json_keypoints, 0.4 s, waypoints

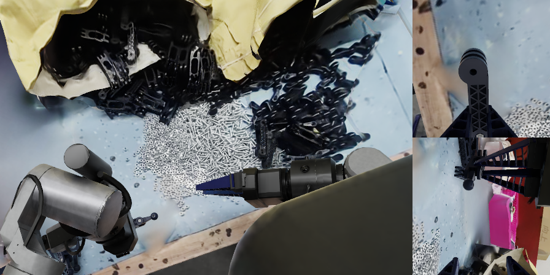R 298 -6 130, 28 91 -31, 9 29 95, 40. L 296 144 86, -3 -9 -100, 100 -2 -3, 14. Camera 126 56 998, 29 -11 -95, -36 -93 0
{"right": {"points": [264.6, -115.4, 166.8, 295.6, -15.1, 101.5, 300.9, 2.6, 158.4]}, "left": {"points": [299.5, 154.1, 205.9, 312.9, 143.2, 85.9, 279.1, 143.8, 86.8]}}

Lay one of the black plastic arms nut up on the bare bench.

{"right": {"points": [264.5, -115.3, 166.7, 295.6, -15.0, 101.3, 300.9, 2.6, 158.6]}, "left": {"points": [281.8, 176.8, 191.7, 291.6, 178.7, 71.7, 271.8, 176.6, 71.7]}}
